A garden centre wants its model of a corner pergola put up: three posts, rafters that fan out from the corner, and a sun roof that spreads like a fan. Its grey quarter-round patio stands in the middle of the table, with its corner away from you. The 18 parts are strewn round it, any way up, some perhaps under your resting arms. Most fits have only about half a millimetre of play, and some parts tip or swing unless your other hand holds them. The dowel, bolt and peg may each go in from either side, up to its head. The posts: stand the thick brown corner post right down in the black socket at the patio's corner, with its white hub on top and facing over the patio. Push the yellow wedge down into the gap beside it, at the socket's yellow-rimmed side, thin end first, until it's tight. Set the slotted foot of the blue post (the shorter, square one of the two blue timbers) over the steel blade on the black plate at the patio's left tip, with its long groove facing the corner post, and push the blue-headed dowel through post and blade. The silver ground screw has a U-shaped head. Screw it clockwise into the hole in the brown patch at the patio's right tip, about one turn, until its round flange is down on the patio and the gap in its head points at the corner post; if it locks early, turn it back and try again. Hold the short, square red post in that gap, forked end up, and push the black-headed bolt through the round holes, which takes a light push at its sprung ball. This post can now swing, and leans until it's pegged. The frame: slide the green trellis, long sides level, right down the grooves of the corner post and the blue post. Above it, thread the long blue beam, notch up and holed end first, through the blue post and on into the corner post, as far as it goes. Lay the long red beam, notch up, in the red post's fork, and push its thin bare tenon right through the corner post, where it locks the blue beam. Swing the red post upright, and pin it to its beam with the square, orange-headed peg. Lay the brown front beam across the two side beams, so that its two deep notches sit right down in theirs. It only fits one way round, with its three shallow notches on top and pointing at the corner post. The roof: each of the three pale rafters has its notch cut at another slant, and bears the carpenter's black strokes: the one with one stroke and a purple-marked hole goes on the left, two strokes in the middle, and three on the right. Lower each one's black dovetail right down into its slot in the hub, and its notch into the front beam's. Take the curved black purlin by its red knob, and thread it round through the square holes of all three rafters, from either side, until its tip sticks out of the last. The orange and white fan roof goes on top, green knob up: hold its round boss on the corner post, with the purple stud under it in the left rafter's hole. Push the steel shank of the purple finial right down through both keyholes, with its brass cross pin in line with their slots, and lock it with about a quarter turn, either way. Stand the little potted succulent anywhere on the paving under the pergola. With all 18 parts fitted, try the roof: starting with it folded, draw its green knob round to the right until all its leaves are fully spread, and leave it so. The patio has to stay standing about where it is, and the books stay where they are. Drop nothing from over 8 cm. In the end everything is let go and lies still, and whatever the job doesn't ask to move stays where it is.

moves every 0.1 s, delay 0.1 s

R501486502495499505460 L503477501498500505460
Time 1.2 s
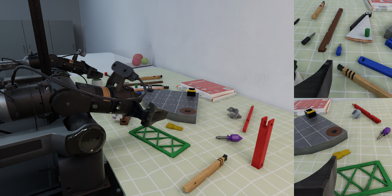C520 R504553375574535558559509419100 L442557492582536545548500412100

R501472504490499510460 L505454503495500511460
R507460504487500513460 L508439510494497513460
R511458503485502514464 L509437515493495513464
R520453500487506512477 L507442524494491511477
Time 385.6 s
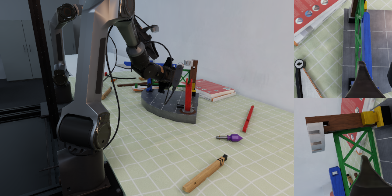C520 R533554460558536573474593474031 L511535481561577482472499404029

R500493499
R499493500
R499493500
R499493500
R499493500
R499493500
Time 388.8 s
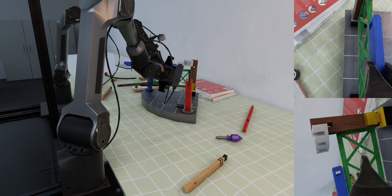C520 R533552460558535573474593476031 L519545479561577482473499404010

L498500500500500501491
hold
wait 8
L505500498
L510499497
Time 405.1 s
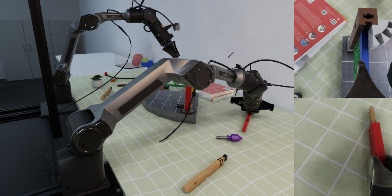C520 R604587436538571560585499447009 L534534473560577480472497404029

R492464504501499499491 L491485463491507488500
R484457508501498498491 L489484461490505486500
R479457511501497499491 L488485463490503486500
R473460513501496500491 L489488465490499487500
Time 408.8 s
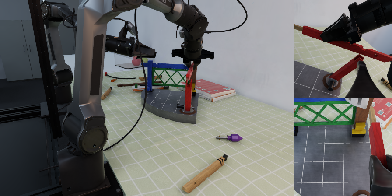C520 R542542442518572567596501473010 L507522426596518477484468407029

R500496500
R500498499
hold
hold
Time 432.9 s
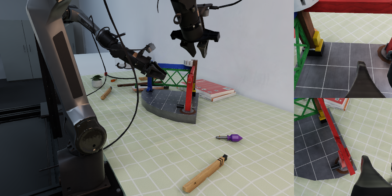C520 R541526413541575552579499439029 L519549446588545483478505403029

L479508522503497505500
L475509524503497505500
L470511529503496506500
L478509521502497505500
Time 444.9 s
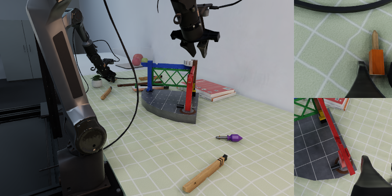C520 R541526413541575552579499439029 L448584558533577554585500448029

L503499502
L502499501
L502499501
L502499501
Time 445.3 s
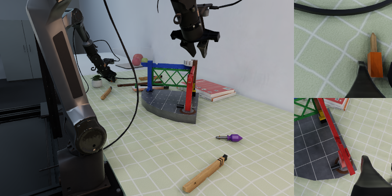C520 R541526413541575552579499439029 L448584558534577554585500447029

L502499501
L502499501
L502499501
L502499501
L501499501
L502499501
L501499501
L501499501500499500470
L502499501500499500470
L501499501500500500485
L500499501500500500488
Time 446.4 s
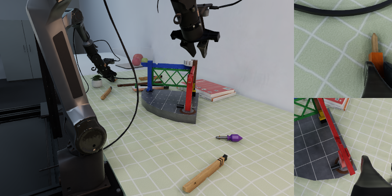C520 R541526413541575552579499439029 L449584558534577554585500448012

L500500501500500500488
L500500501500500500488
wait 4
R497505498503504506500 L499485500
R493511495506508512500 L499474500
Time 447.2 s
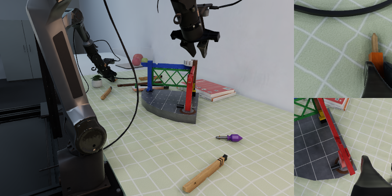C520 R541526413541575552579500439029 L449584558534577554585499447012

R494510496505507510500 L497474500500499501490
R491511496506508512500 L509479494504502508490
R489512496507509514500 L521486488508505514490
R491509497506508512500 L519490490507504512490
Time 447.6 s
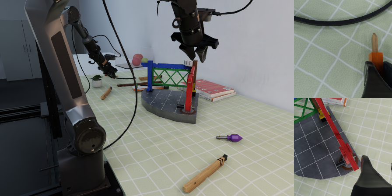C520 R540529411537576552573511432029 L452578557534577554583503444012

R490510497506508513500 L518489487509504512490
R489511497506509515500 L519487482510504514490
R490509497505507513500 L515488485509503512490
R489509497505508513500 L514487480509505513490
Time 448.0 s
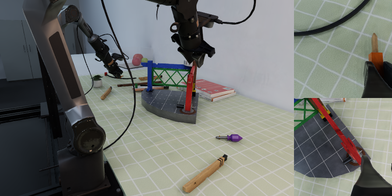C520 R538532410533577554563524426029 L460577550527577557577519439012

R488510497506508514500 L514486475509505514490
R489509497505507513500 L511487478508504512490
R488509498506508513500 L509487474508504513490
R488509498506509514500 L508486470508504514490
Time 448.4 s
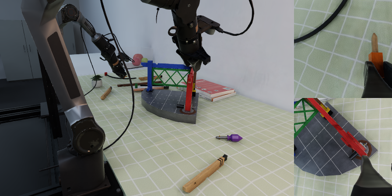C520 R536535409529578555552536422029 L466575542521576562568534435012

R489508498506508513500 L505486472508504513490
R489508498506508513500 L502486469508505513490
R488508498506508514500 L499485466508505514490
R489507499506507513500 L497486469507504513490
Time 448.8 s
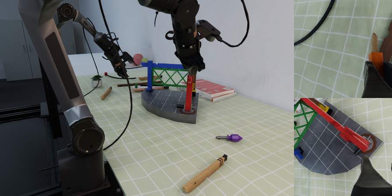C520 R533537408525578557538546420029 L469573531515573566557548433012

R489506499506508513500 L494487467506504514490
R488506499506508513500 L492486464506505515490
R488506499506508513500 L492486466506505514490
R489506499506507513500 L495487466503506512490
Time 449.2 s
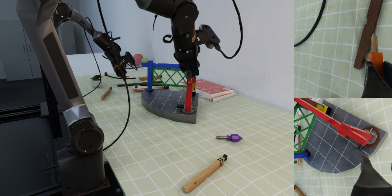C520 R531538408522577560524555420029 L469570518510571570543560433013

R489506499506507513500 L500489464501506511490
R488506499506508513500 L503490460499507510490
R488505499506508513500 L509493461496508507490
R489504500506508513500 L514497464493508504490
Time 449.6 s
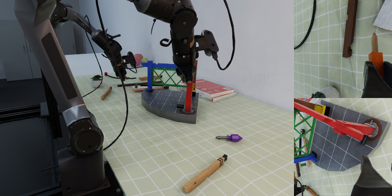C520 R529540407519576562509562422029 L471568505509572569530564429013

R489504500506508513500 L519499465491508503490
R491503501504505510500 L513500476494505503490
R491503501504505510500 L514501476493506502490
R490503500505506511500 L518502473491507500490
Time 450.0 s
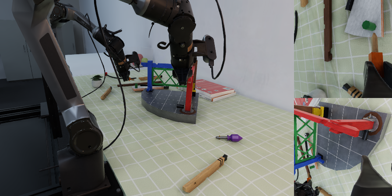C520 R528541406517575564495566425029 L477567494514578561523557421013

R489504500506507513500 L524501467489509499490
R491502501505505510500 L518502475492507499490
R491502501505505510500 L518501474492507499490
R490502501505506511500 L521499472491508498490
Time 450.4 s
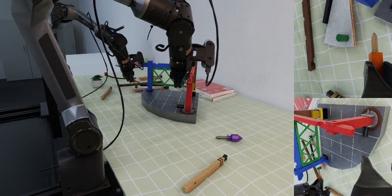C520 R527542406516573566483568429029 L484566485520583552518549414013

R490502501506507512500 L526498466490509497490
R491501501505504510500 L519499474492508498490
R491501501505505510500 L518498473492508497490
R490501501506505511500 L520496470492508497490
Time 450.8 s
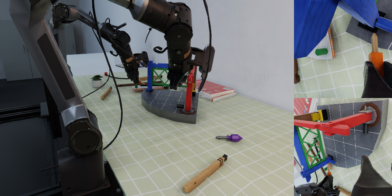C520 R526542405515571568471569434029 L491565476527587542512540409013

R490502501506507512500 L525494465490510496490
R491501502505505510500 L518496473493508497490
R493500502503502506500 L517495473493508496490
R494499502502500504500 L519493470492508496490
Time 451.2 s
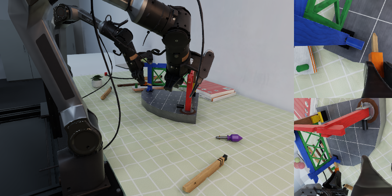C520 R525543405514570570461569439029 L497564468533589532506532405013

R495499502502499503500 L524490464490510495490
R495499502502499503500 L517492472493508496490
R495499502502499503500 L516491471493508495490
R494500503501498502500 L518489469492508495490
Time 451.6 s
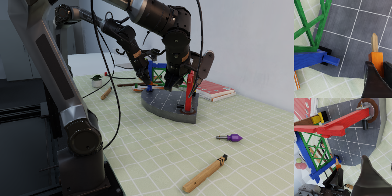C520 R525543405514569571459569440029 L504560458541589520499522403013

R494500503501498502500 L522486464491510494490
R494500503501498502500 L516489472493508495490
R494500503501498502500 L515488471493508494490
R494500503501498502500 L516486468493509494490
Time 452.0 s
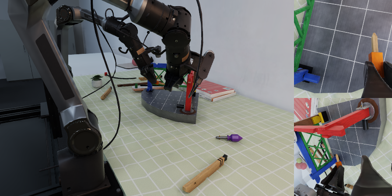C520 R525543405514569571459569441029 L510557449548587509492514401013

R494500503501498502500 L519483463492510492490
R495500502501498502500 L514487471494508494490
R496500502 L513485472494508494490
R498500501 L513484472493507494490
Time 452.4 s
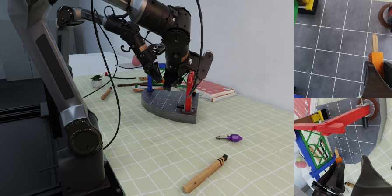C520 R524543405512569571459569440029 L515552439554584498484508402013

L513483471493508494490
L511484474494507494490
L508488479496506495490
L508491484497504496490
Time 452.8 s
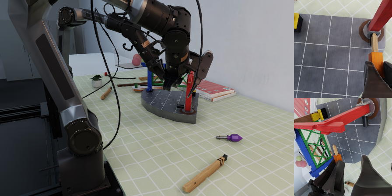C520 R524543405512569572459569441029 L519547432559580489478503402013

L508493487497503497490
L508493489498503498490
L507494489498503498490
L506494490498503498490
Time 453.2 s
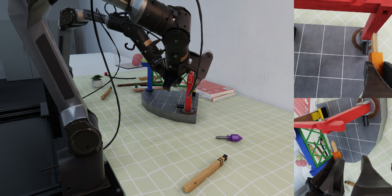C520 R524543405511569572459569441029 L521546428561578486476501403013

L506495491498502499490
L506495491498502499490
L504495492
L501497495
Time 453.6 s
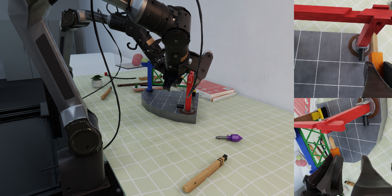C520 R524543405511569572459569440029 L524544426562577484475500403013

L499498496
L498499497
L498499497
L498500497
L497499497
L497499497
L497499497
L497499498
L497500498
L497500498
L497499498
L497499498
L497499498
L497500498
L497499498
L497499498
L497500498
L497499498
L497499498
L497499498
L497499498
L497500498
L498499498
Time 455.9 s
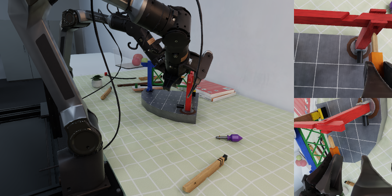C520 R524543405511569572459569440029 L524544425562577483474499403013

L498499499
L498499499
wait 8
L502499500
L503499499500500499490
L505499499
L506500499
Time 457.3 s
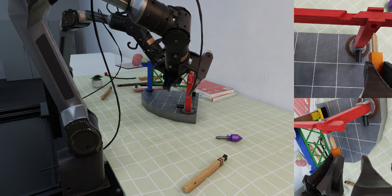C520 R524543405511569572459569440029 L524544425561577482473499404013

L507502499500500498490
L507504499
L508504499
L509503499
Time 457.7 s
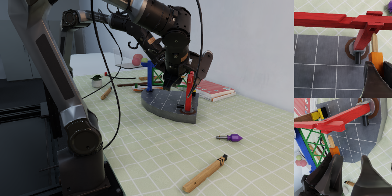C520 R524543405511569572459569440029 L525544424562577482473499404013

L509502499
L509502499
L507502500
L505502501
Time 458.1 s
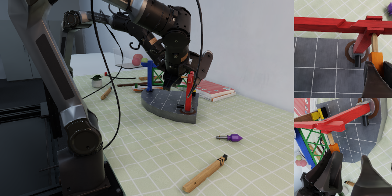C520 R524543405511569572459569440029 L527544424562576482473499404013

L504502501
L504503501
L504503501
L504503501
L504503501
L503503501
L503502501
L503502501
L503503501
L503503502
L503503501
L502502503500499500490
L501502504499499501490
L501502503
L501503503
L501502503
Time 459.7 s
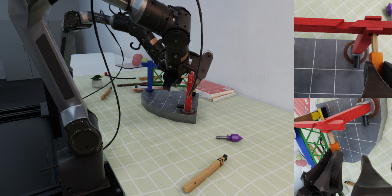C520 R524543405511569572459569440029 L527544423562576481473498404013

L501502503
L501502503
L501502503
L501502503
L501502503
L501502503
L501502503
L501502502
hold
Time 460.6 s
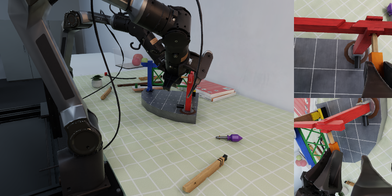C520 R524543405511569572459569440029 L527544424562576481473498404013

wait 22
L501500499
L503500499
L504500499
L505499499
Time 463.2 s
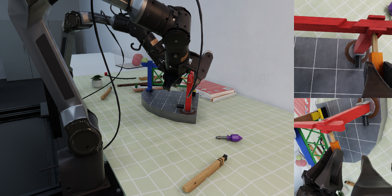C520 R524543405511569572459569440029 L527545424562577482473498404013

L505499499
L506499499
L506499499
L505500499
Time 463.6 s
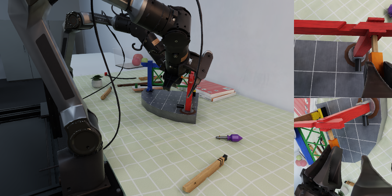C520 R524543405511569572459569440029 L528544423562576481473498404013

L503501500
hold
hold
hold
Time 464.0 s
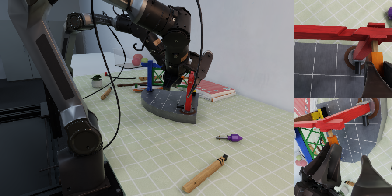C520 R524543405511569572459569440029 L530544423563576481473498404013

L502500500
L505500499
L507500498
L508500498
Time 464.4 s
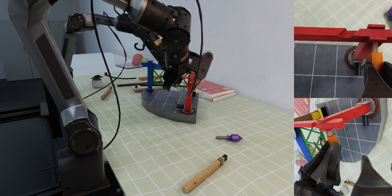C520 R524543405511569572459569440029 L531544423562576481473498404013

L506500499
L506500499
L507500498
L507500498
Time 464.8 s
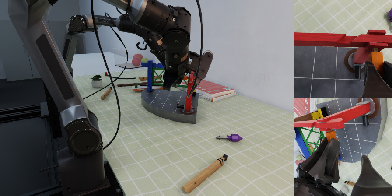C520 R524543405511569572459569440029 L533544422562577481473498404013

L506500499
L505500499
L504500499
L503500499
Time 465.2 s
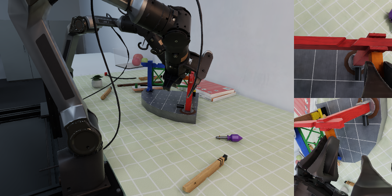C520 R524543405511569572459569440029 L534544422561577482473498404013

L503500499
L503500499
L503500499
L502500500
L502500500
L502500499
L503500499
L502500500
L502500500
L502500500500500500540
L501500500500500500540
L500499500500500500540
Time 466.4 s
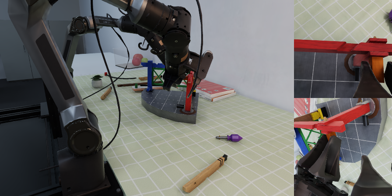C520 R524543405511569572459569440029 L534545422561577482473498404031

L500497499500500499540
L495491501500500499526
L491486502500500499511
L484480504
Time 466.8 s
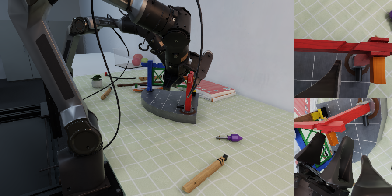C520 R524543405511569572459569440029 L534545422561577482473498404080

L479474507501500500500
L477487516505501502500
L477502526509502505500
L478514530512503506500
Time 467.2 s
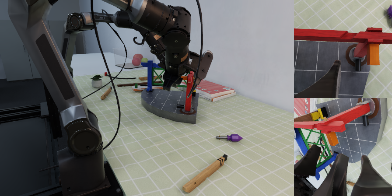C520 R524543405511569572459569440029 L528541425559579483473500404081

L478518535514503507500
L476517535515503507500
L476515534514504507500
L474514533514504507500
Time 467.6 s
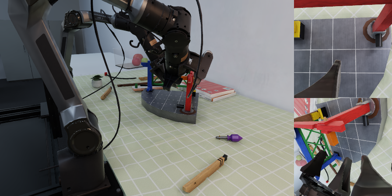C520 R524543405511569572459569440029 L522548434552585491470509405081

L473514533513504507500
L472513533513504508500
L471513533513504508500
L470512533513505509500
